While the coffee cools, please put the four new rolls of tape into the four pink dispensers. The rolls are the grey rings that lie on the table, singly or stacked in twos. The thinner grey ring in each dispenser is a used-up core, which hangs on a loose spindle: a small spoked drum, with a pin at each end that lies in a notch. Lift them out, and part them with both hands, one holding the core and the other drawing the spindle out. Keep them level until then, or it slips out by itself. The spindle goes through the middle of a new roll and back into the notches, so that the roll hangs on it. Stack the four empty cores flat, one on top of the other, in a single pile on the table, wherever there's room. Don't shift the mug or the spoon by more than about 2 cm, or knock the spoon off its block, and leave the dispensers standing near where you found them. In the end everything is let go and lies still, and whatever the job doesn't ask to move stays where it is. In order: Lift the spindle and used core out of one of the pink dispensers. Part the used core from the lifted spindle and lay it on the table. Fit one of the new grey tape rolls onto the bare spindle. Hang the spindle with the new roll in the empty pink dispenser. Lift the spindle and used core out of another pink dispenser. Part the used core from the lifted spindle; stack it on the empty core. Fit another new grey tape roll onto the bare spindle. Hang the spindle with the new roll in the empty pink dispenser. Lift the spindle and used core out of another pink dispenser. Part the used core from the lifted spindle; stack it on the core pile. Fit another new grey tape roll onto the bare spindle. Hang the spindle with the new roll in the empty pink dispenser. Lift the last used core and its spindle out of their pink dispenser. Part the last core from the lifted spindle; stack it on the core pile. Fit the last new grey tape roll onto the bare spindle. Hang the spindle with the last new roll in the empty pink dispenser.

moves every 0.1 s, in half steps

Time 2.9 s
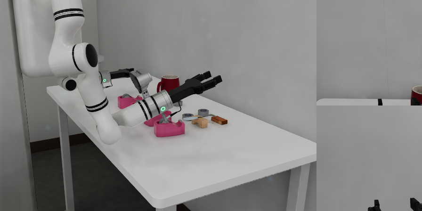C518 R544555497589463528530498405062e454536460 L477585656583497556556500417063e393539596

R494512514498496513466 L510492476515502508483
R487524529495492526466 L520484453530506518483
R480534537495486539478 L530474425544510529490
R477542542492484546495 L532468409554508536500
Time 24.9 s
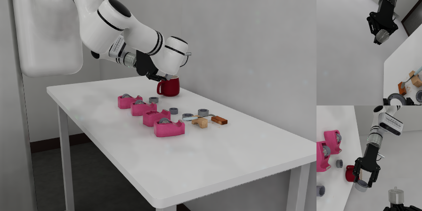C518 R514549554501517599500401517003e478513438 L511570579583518448459584464042e411512627

L462424426534524444490
L459424422531520447490
L460426428529518450490
L470444446522514462490
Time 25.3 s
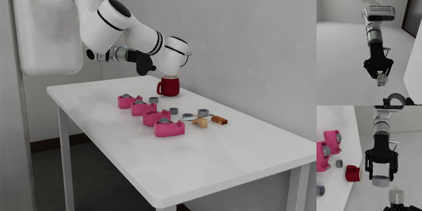C518 R514549554501517599500401517003e478513438 L504556564579502438488599488042e406515627

L479458464515510473490
R500504523 L489478484507504488490
R501508546 L497492497
R499508552
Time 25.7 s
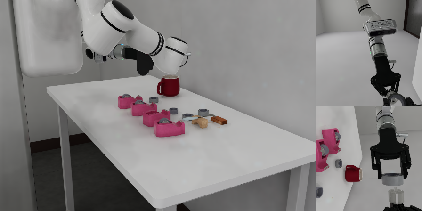C518 R514550559501517599500401517003e480515441 L501551559576497435499600494042e405515627

R499506546 L501500504
R500504527
R499502511
hold
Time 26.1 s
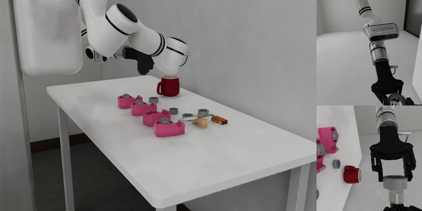C518 R514550564501517599500401517003e481516444 L501551560576497435499600494042e405515627

hold
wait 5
R495500497
R489500497
R488502495
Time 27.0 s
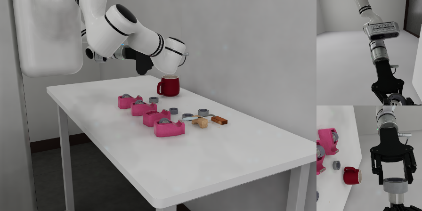C518 R513550564501517599500401517003e481516444 L501551560576497435499600494042e405515627

R491502496
R489502497
R489500497
R491500496
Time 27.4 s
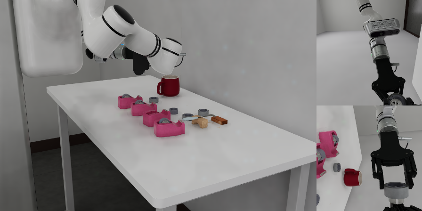C518 R511551564501517599500401517003e479517443 L501551560576497435499600494042e405515627

R489500497
R489502497
R489502497
R489502499
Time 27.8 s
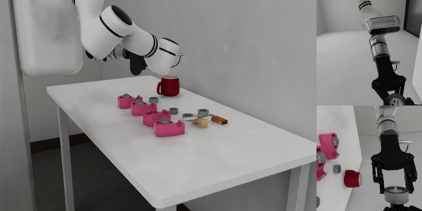C518 R508551564501517599500401517003e478517442 L501551560576497435499600494042e405515627

R489502499
R495502497
hold
hold
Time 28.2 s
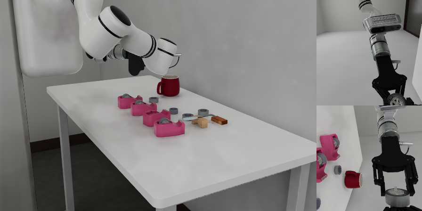C518 R507551563501517598500401517003e477517441 L501551560576497435499600494042e405515627

hold
R500498500500500500515
R500498500500500500515
R499494469500500500511
R499490438
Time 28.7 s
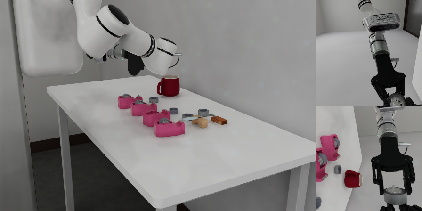C518 R507550560501517599500401517016e477516439 L501551560576497435499600495042e405515627

R495494447501506539500
R492494473500514579500
R489494491502518599517
R493498496500520606517e508482491
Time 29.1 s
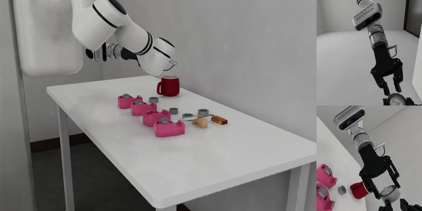C518 R505550554501517599559420513026e476511434 L501551560576497435499600494042e405515627

R492498500500518608510
R490496501502518608500
R494498502501518598500
R495498504500516585500
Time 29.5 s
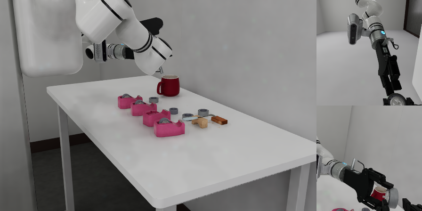C518 R503550554501517599599485502032e479508434 L501551560576497435499600494042e405515627

R497500520500508550500
R502502535501502516500
R502502529e503518516
R500500515e496514507
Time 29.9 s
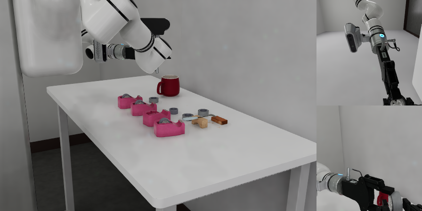C518 R502550559500517599600500500032e481508436 L501551560576497435499600494042e405515627

R501500504500502500468
R502502501500502500468
R502500499500500500480
R500498500500500500484
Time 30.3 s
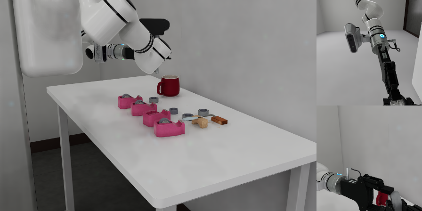C518 R503550559501517598600500499018e481509436 L501551560576497435499600495042e405515627

R500498500500500500484
R500498500500500500484
L500498500499500498514
L500498500499500498512
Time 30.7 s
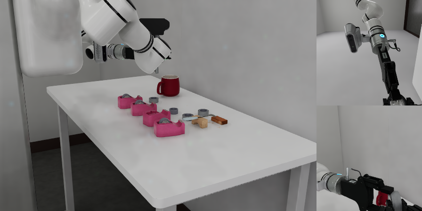C518 R503550559501517598600500499018e481509436 L501551560576497435500600495042e405515627

R500510479495504504490 L475500522500500500510
R500520456490508507490 L450502544
R503564466471524521490 L440504580502500499494
R503596489455538532490 L441502598502500499494
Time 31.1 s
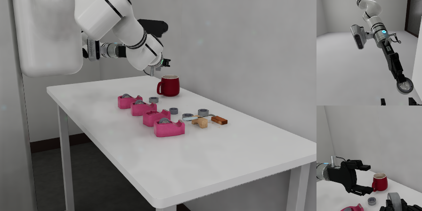C518 R503559554510533594598510486018e480506433 L492550571576496435500600494049e399512630

R497596503453540532490 L455504590504498501495
R499588504453538532490 L466502564
R493572504453536530490 L482502532
R490558503450534527490 L493502510
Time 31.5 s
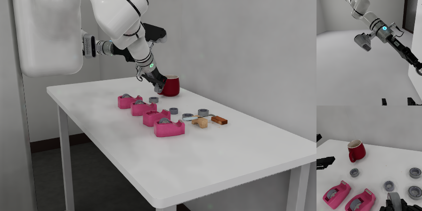C518 R503577553523567571585521452018e489506445 L487550582577497436500600495046e396509632

R484540503445532526490e595468649 L496502499
R483528499441532527490e586448675 L498502499
R486516496442528523490
R483516492440530524490
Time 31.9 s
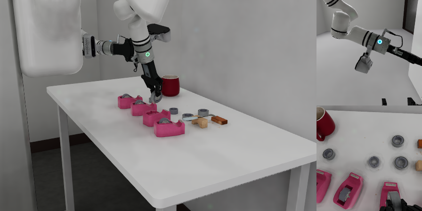C518 R501583552521591536568513428018e503499473 L487550582576497435500600495046e396509632

R486532494453524518490
R485548500468516513490
R490536493483508507490
R491512498495502504490
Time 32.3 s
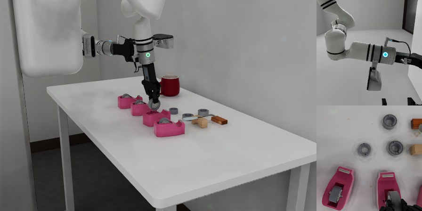C518 R499590551515598511557500418018e501498492 L487550582576497435500600495046e396509632

R496502499
hold
hold
hold
R496506499
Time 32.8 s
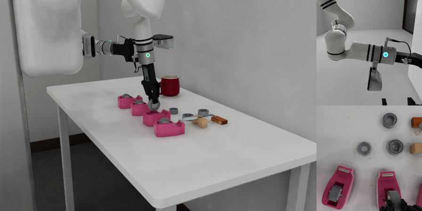C518 R499591551514598510557500418018e501498493 L487550582576497435500600495046e396509632

R495510497
R497512497
R499514496
R499516498
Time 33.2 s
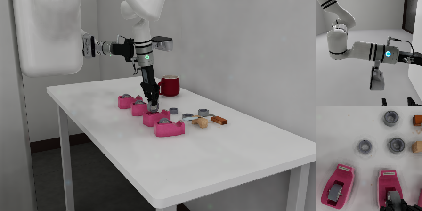C518 R498592551514598510558500418018e500499493 L487550582576497435500600495046e396509632

R499514498
R500514500
R500516500
R499514498
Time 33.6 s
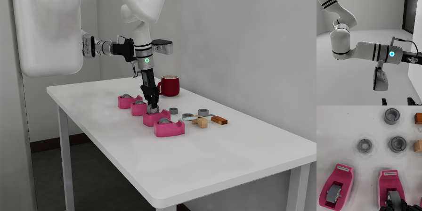C518 R498595551514598510557500418018e499501493 L487550582576497435500600495046e396509632

R499514498
R499516498
R499512498
R499512498
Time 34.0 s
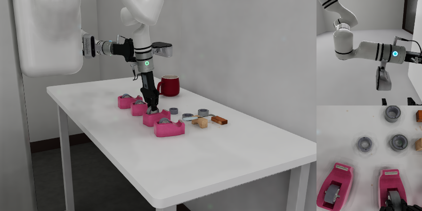C518 R498597551514598510557500418018e499502493 L487550582576497435500600495046e396509632

R501514498
R499510498
R499504498
hold
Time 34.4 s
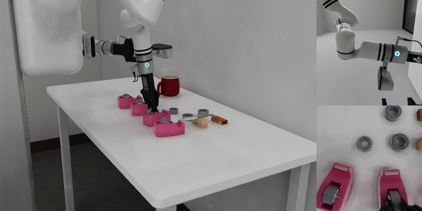C518 R498599551514598510557500418018e498503493 L487550582576497435500600495046e396509632

hold
R501502498500500500514
R501502498500500500511
R496474495500500500509
R494444493
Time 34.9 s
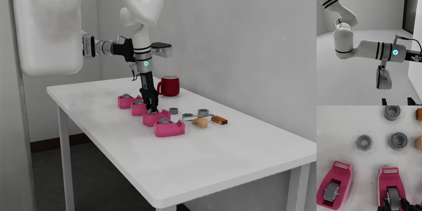C518 R497596550514599510557500418027e499501491 L487550582576497435500600495046e396509632

R511446457499514498500
R529460419499526498500
R541476397498534501500
R543482398500540500500
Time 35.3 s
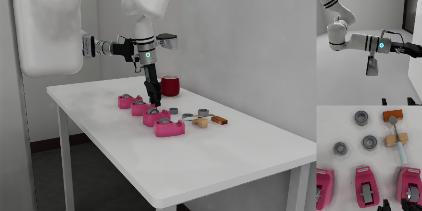C518 R502588535515599507540501408028e503497480 L487550582576497435500600495046e396509632

R532488418499532498500e500502427
R526488438499524498500e497502447
R513492471500512500500
R507498488
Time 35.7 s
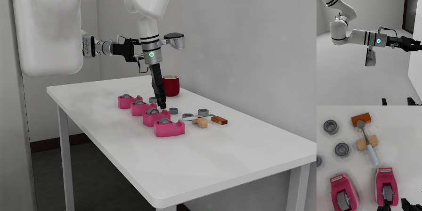C518 R506586525517598504527500404028e503497470 L487550582576497435500600495046e396509632

hold
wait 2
R505524503
R510550505
R507554502
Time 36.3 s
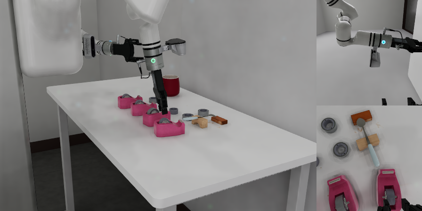C518 R508592525517598505527500404028e502500470 L487550582576497435500600495046e396509632

R505544503501502502500
R502530501
R502522499
R501514502
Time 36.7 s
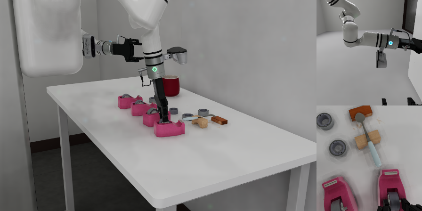C518 R508598526516599505526500404028e501503471 L487550582576497435500600495046e396509632

R500508500
R500504500499500498472
R500502500499500498472
R500502500500500500483
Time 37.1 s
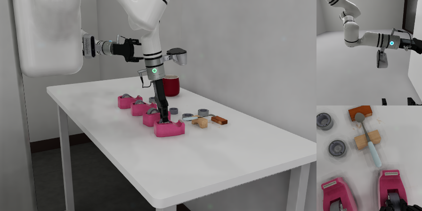C518 R509599526517598505526500404018e500503471 L487550582576497435500600495046e396509632

R499502498500500500483
R499500498500500500483
R500500500
R498482501
R498464501
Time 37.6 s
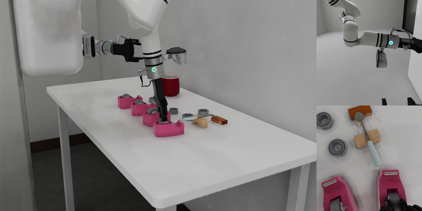C518 R508597525516599505526500404018e501502470 L487550582576497435500600495046e396509632

R504440505504496499490
R506426507505492496490
R507424525521474486490
R505428544538456479490
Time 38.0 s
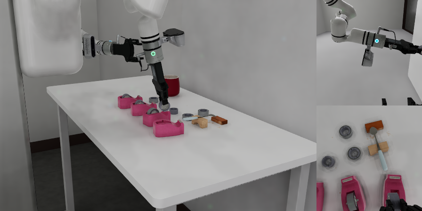C518 R508583530521596519540509409018e502496464 L487550582576497435500600495046e396509632

R501444546543450477490
R505456544545450475490
R498460544545452475490
R496460543544454473490
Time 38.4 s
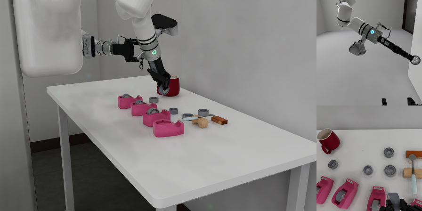C518 R507573542522579557574524437018e495495443 L487550582576497435500600495046e396509632

R494452543545456470490
R492448544547458468490
R489444543548460465490
R485440542548462465490
